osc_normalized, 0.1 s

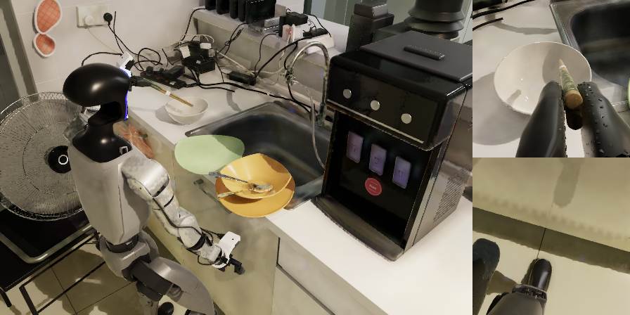R 249 -186 -275, 56 -2 -83, 7 -99 7, 77. L 359 300 209, 88 -34 -32, -37 -93 -2, 8. Camera -443 -793 784, 63 54 -56, 65 -76 0

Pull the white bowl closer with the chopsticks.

[0.000, 0.000, 0.000, 0.000, 0.000, 0.000, -0.99, -0.020, -0.163, -0.020, 0.130, -0.084, -0.106, 1.00]
